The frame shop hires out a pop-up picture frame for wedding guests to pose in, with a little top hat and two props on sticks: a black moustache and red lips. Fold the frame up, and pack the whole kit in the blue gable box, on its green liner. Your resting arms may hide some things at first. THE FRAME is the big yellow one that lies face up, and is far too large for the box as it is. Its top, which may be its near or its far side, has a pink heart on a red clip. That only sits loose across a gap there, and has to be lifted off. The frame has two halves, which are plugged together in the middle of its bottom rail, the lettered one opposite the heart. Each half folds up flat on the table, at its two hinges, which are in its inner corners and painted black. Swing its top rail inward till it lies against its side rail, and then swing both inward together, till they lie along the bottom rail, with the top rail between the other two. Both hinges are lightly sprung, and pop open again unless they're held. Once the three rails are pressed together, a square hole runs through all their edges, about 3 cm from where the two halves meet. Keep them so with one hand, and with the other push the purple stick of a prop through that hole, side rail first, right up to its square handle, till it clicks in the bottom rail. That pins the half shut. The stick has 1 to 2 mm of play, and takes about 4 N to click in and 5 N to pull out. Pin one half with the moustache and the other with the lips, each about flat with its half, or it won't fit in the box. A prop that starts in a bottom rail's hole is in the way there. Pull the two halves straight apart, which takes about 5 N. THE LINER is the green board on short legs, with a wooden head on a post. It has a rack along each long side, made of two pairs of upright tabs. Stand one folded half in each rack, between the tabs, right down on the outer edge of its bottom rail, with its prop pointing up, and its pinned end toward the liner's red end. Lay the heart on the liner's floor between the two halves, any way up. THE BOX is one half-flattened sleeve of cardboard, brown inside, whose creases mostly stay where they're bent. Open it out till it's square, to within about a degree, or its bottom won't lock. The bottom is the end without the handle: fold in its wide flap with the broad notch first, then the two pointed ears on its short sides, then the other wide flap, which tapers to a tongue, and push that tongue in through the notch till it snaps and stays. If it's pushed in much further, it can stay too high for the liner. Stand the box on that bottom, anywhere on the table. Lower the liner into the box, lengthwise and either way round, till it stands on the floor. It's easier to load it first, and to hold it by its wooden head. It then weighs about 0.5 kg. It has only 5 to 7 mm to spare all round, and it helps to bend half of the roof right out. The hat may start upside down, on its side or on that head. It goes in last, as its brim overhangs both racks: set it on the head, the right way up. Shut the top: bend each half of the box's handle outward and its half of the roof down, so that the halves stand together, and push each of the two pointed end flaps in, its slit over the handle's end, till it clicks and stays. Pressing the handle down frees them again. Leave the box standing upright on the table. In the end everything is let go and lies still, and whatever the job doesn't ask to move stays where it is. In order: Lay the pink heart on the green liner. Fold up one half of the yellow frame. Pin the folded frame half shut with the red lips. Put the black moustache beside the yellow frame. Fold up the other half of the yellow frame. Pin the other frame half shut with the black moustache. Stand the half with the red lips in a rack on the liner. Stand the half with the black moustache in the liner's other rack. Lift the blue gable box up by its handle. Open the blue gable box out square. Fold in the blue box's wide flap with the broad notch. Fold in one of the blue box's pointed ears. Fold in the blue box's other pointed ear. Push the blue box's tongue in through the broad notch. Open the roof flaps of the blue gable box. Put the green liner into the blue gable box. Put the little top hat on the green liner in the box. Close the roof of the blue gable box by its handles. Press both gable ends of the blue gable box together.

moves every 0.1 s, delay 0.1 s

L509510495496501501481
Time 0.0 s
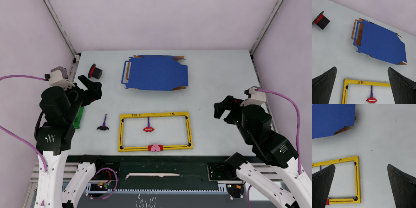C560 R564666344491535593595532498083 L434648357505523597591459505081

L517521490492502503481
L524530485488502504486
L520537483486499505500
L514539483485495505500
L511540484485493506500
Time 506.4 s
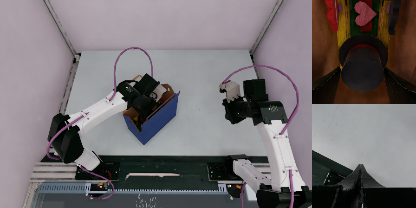C560 R565685340469582548586503551000 L486701353529591528570500429070

R464497507511499509500 L500486499
R465495509512500509500 L500471499
R467496508511499508500 L500464499
R465495508512499509500 L500455500
R464493510513500510500 L497456497
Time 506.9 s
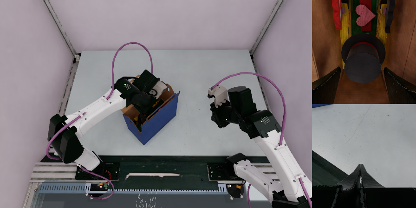C560 R552685339457573554581504559000 L488692354532590531570500429070

R466494510513500509500 L494464495497500503500
R462492510514500510500 L495464494496500503500
R459490512515500511500 L494468494494500505500
R461490511514500511500 L495474494494500506500
R459489512515500512500 L493475493494499503500
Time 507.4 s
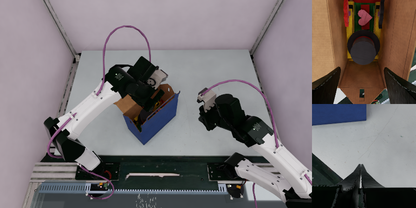C560 R537685338446562557575504566000 L488674354534588533570500429070

R457487513516500513500 L489478489493498502500
R458487512515499513500 L488480490492498500500
R456487517515499513500 L487487489492496495495
R455486522514500513500 L483497489490494491495
R458488523512500511500 L483503488490493490490
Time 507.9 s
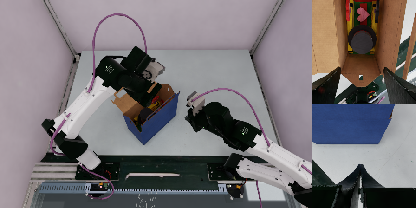C560 R523684341437547562570502571000 L484666351536589530572495431066

R470488517510501509500 L481500485492492484490
R483487512508502508500 L484498485494492478490
R492485506507502507500 L483501486494491475490
R495488504505502505500 L485501488494491474490
R496492502504501504500 L489501491494491473490
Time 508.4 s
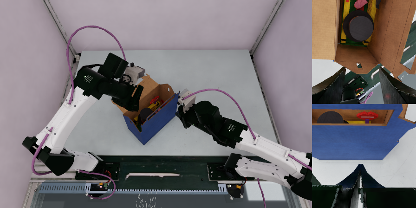C560 R516683345435541564570501571000 L472668345548583529578474443050

R497494502503501503500 L490503493494492472490
R497494502503501503500 L489504495494493472490
R497495502503501503500 L488503496494493472490
R497495502503501503500 L488502497495494471494
R498495502503501503500 L488502497495495471500
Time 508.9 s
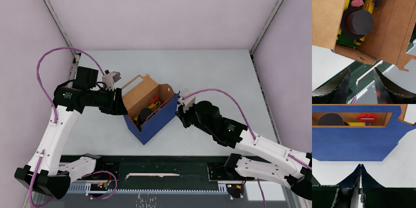C560 R516683345435541564570501571000 L462673342564569534576448461035

R498495501503501503500 L487503498496496471500
R498496501503501502500 L487502499498497471500
R498496501503501502500 L487503501498498471500
R498496501503501502500 L487503502499498471500
R498496501503501503500 L488504505499497471500
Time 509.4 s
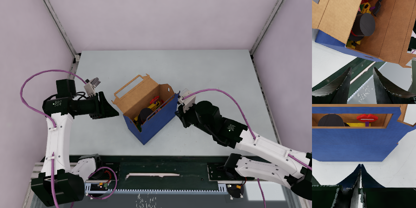C560 R516683345435540564570501571000 L452678344576549542561424477035

R498496501502501503500 L489507507497496470500
R498496501502501502500 L491508511497495470500
R499495501502501502500 L492507515498494469500
R499495501502501502500 L494505518500494472500
R498495501502501502500 L495503520500493473500
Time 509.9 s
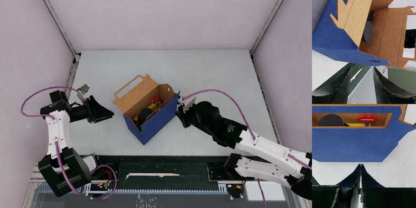C560 R515683345435540564571501571000 L448685347583531547541410488035

R498495501502501502500 L496499519501494477500
R498495501502501502500 L496496518501495479500
R498495501502501502500 L495491516502496483500
R498495501 L495489514503497485500
R498496501 L495490513502498486500
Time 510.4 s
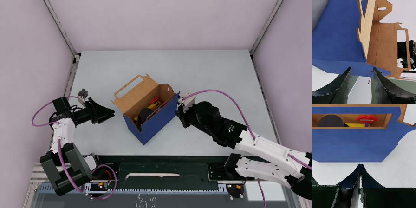C560 R515683345435539565571501571000 L447690352582516555523403494035

R499496501 L496492511501498487500
R499497501 L496492511501499488500
R499497500 L496492510501499489500
R499497501 L496491508502501492500
R499497501 L497494507501501493500
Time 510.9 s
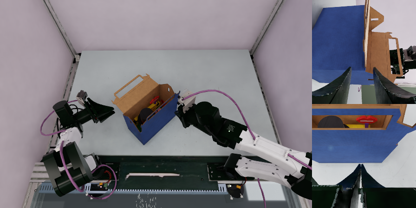C560 R515683345435539565571500570000 L446691356580507559511401496035

R499497500 L497495506502501494500
R499497500 L498498504501501494500
R499497500 L499499502500501496500
R499497500 L500495500
R499497500 L500495499
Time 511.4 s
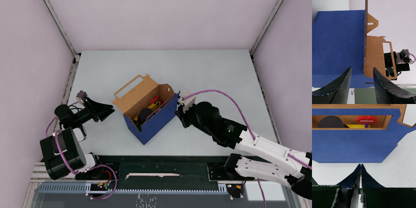C560 R515683345435539565571500570000 L445690358580502560505400496035

R499497501 L500498499
R500498501
hold
hold
hold
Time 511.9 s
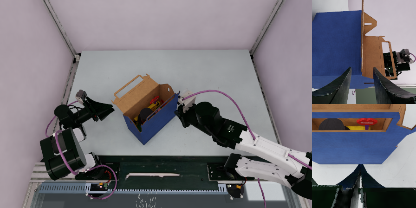C560 R515682345435538566571501570000 L445690358580501560506400495035

hold
hold
hold
hold
hold
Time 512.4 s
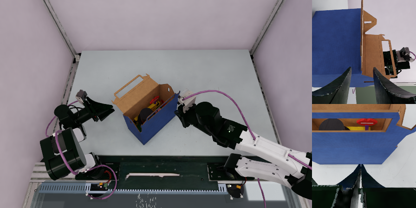C560 R515682345435538566571501570000 L445690357581501559505400495035

hold
hold
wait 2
L507498507
L513498512501500501500
L517498516
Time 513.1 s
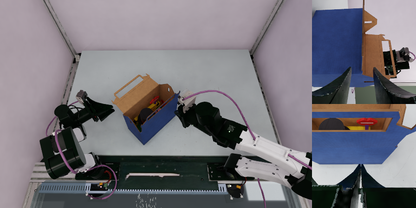C560 R515682345435538566571501570000 L448690358582502557505400496035

L512498515
L508498515502496501500
L506498515502495501500
L508497514502496501500
L508497514502497501500
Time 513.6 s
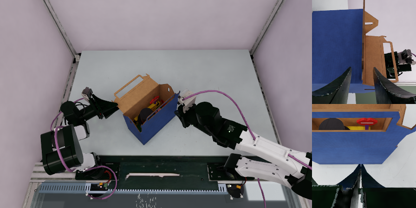C560 R515682345435538566571501570000 L452690361582502557506400496035

L504497512502497501500
L503498511502497501500
L504498511502497501500
L505497510502497501500
L505497509502497501500
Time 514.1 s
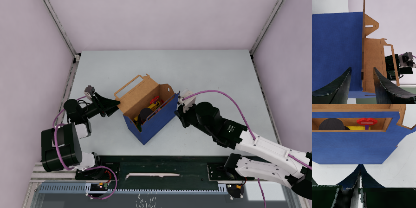C560 R515682345435538566571501570000 L454691363582502557506400495034

L503497508503497501500
L501497507502497501500
L501497506502498501500
L500497506502498501500
L500497505
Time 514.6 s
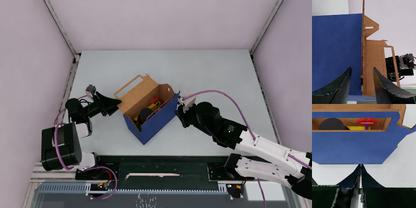C560 R515682345435538566571501570000 L454690364582502557506400495035

L500498505
L500498505
L500498505
L500499504
L500499504
L501499504
L501499504
L501499504
L500499504
L500499504
L500499504
L500499503
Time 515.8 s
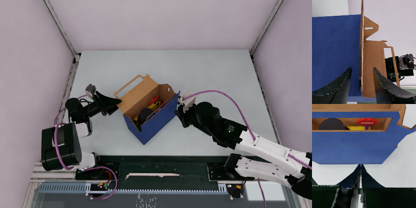C560 R515682345435538566571501570000 L454690364582502558507400494034

L500499503
L500499503
L500499503
L500499503501499500465
L500499503501499500465
L500499503501499500478
L500499502
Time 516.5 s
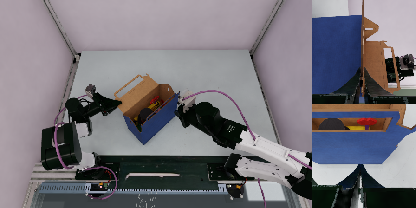C560 R515682345435538566571501570000 L454690365581502558507400494003

L500499502
L500499502
L500499502
L500499502
L500499502
L500499502
L500499502
L500499502
L500500502
L500500502
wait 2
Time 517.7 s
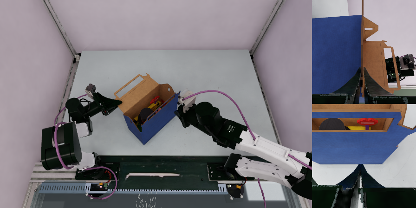C560 R515682345435538566571501570000 L455690365581502558507400493002

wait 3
L500497500505499505498
L501494499511499510498
L501490499516499515498
L502489498519499518498
L502488497520499519498
L502488497521499520498
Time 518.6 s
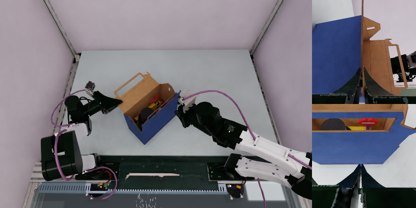C560 R515682345435538566571501570000 L456686364580505559523405477002

L502489496521499520498
L502489495521500520498
R494496506 L503490495521500520498
R488493511 L503490494522500520498
R482489517 L503490493522500521498
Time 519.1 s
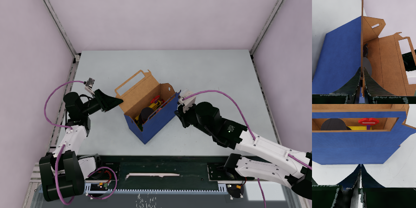C560 R515683345435539565571500570000 L457683363579508561540418459002

R478481520 L504491493522500521498
R477474520503499504500 L504492492522501521498
R478474518504498505500 L504493492522501521498
R480479516503498504500 L504493492522501521498
R481482515503498503500 L505494491522501521498
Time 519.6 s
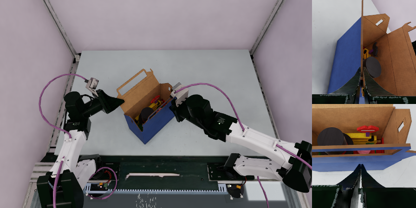C560 R509682352436541565572501569000 L460679360576511564557441443002

R482482514503498503500 L505495491522501521498
R482482514503498503500 L505495491522501521498
R485482511504498503500 L505496491522501521498
R488481508504498503500 L505497491522501521498
R491481506504498504500 L505498491522501521498
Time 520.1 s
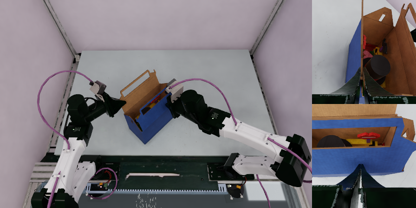C560 R505682355436542565572501570000 L463677357573513567568473432002

R492481505504499504500 L505499491522501521498
R493482504504499503500 L505500491522501521498
R493483504504499503500 L504501491522501521498
R494483505504499502500 L502502494516501516498
R494484505504499502500 L501503494516501515498
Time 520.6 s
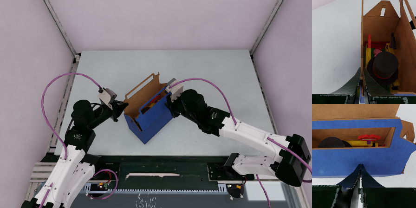C560 R505682355436541565572502570000 L466676354570514570570502429002

R494484505504499502500 L502503494516501514498
R494484505504499502500 L503503493515502513498
R495484505504499502500 L503504494516501514498
R495485505504499502500 L503505494516501514498
R495485504503499502500 L503504494515501513498
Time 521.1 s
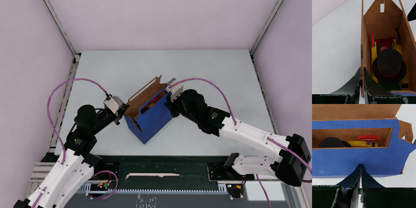C560 R505681356436540565572502570000 L468677352568514572568524431002

R494485504503499502500 L501504497511501510498
R494485504503499502500 L499503499507501506498
R494485504503499502500 L499503499505502504498
R495485504503499502500 L500503498504502503498
R495485504503499502500 L500503498504502503498
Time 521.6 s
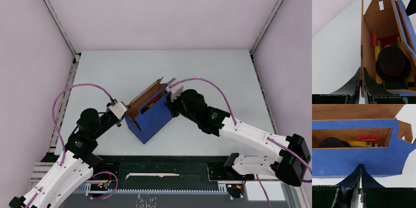C560 R505681356436540565572502570000 L469677351568514572566531432002

R494486504503499502500 L500503498504502502498
R494485503503499502500 L499503499504502502498
R494485503503499502500 L500503498503502502498
R494485504503499502500 L500502498503502502498
R495485504503499502500 L500502498503502502498
R495485504503499502500 L500502499503502502498
R495485504503499502500 L500502499503502502498
R494486504503499502500 L500502498503502502498
R507485496503499502500 L501503498505502504498
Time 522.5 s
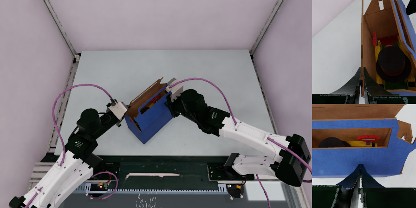C560 R505681356436540565572502570000 L469677351568514572566531432002

R520487487503499501500 L501503497506502505498
R530490481 L501504497508502506498
R539496475 L500504498507501505498
R542506473499498497500 L499503499506501504498
R539515474497498494500 L499503499504501503498
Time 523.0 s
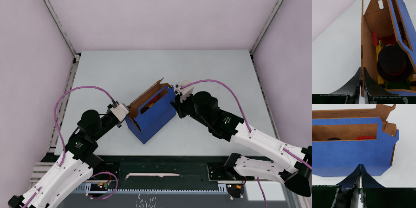C560 R514673351434532568572503569000 L469678350567514573565536433002

R527518480497498493500 L500502499504502502520
R514518487497498493500 L500502499503502502520
R504520493496498493500 L500502498503502502518
R502520495496498493500 L501503498502503501500
R501518495497498494500 L502503497502503501500
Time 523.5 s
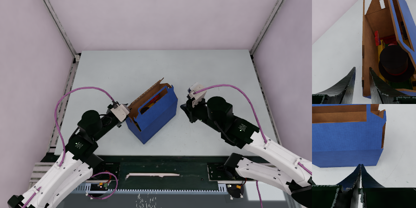C560 R521673347435533568573503569000 L469677351566513574565538434021

R501516496497498495500 L502503497502503501500
R500515496498498495500 L502503497502503501500
R500514496498498495500 L502503497502503501500
R500514496498498495500 L502503497502503501500
R500514496498498495500 L492500487502503501500
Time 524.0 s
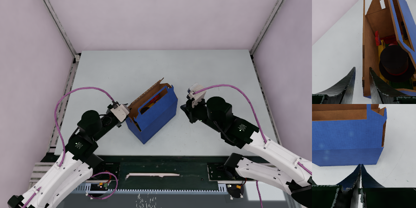C560 R521674347435533568573502569000 L468677351566513574565539435021

R500514496498498495500 L483497477501503501500
R500514496498498495500 L476495469
R500513496498498496500 L480486471497503502540
R500509497498498497500 L487476475494504504540
R500504498 L494475481492505505540
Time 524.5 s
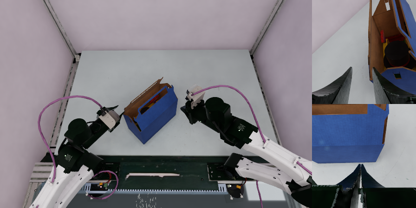C560 R521677346435537567572501569000 L460669343564508576568540439059

L499476487486504507523
L503481492479502509519
L511481498474501511508
L515483503472499511500
L519493507471495511500
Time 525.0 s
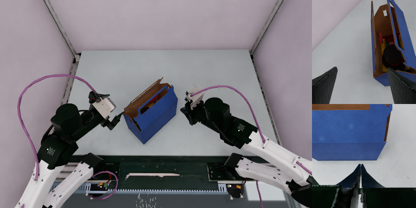C560 R521678346435538565571501570000 L463652342566525571562535430081

L520500511471492511500
L522507513472491511500
L523510514472491511500
L524511514473491510500
L525511513473492510500
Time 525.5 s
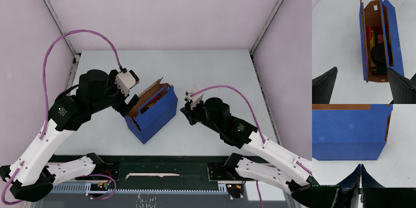C560 R521678346434538565571501571000 L475651351554557562563521425081

L525508509474493509500
L525508507474494508500
L515510500479495507500
L510511497480496506500
L507510493482497506500
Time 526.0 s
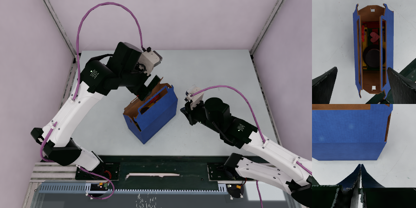C560 R521678346434538565571501571000 L486653359543575550568510427081

L510505496483497505500
L508508494486498504500
L503514491486499504500
L499515487487500504500
L501511489489500502500
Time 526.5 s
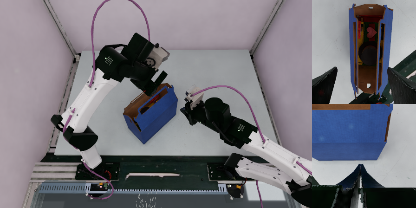C560 R521678346434538565571501571000 L489655361537583543570506429081

L504511491490500502500
L505513492489500502500
L505512493489500502500
L504510493490500501500
L502508491491501500500
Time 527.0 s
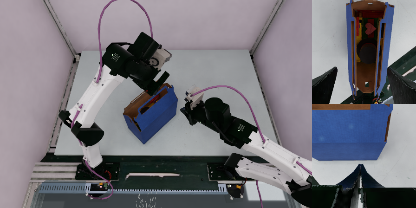C560 R521678346434538565571501571000 L491658362533587538571504430081

L500505489493501500500
L500503489494501499500
L501502490495501499500
L501502491495501499500
L501502491495501499500
L500502491495501499500
L500502491495501499500
L501501492495501499500
L501502492495501499500
L501502492495501499500
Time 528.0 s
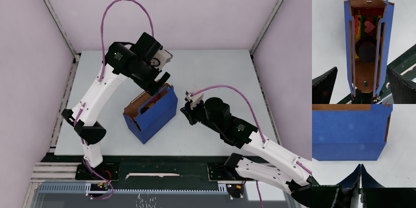C560 R521677346434538565571501571000 L491658362533587537571503430081

L500503491495501499500
L500503491495501499500
L500503491495501499500
L500512491495501499500
L500520491495501499500
L501526492496501499500
L503519494499501495500
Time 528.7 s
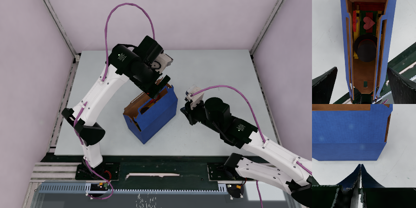C560 R521677346434538565571501571000 L490668360528591530571502429081

L505513496502501493500
L505512497503501492500
L506514498503501493500
L506516499502501493500
L506511499502501494492
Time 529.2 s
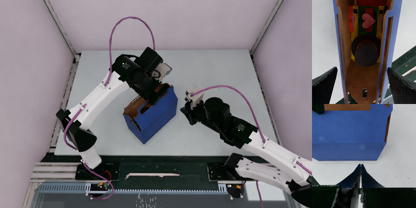C560 R521677346434538565571501571000 L490676359529591531570502429081

L505505499502501494492
L505500499502501494484
L503499498502500495484
L503500497501501496484
L502501497501501496484
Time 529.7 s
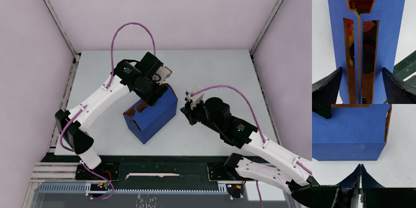C560 R521677346434538565571501571000 L491680360531590532570501429059

L502502497501500496484
L502503497501500496484
L501503497500500497484
L501503497500500497487
L501503497500500497487
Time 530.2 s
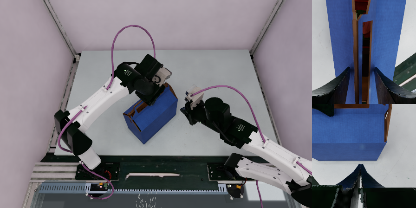C560 R521677346434538565571501571000 L491682360531589532570501429033

L501504496500501497492
L501504496500501497492
L501504496500501497495
L500505496500501498493
L500505496500501498495
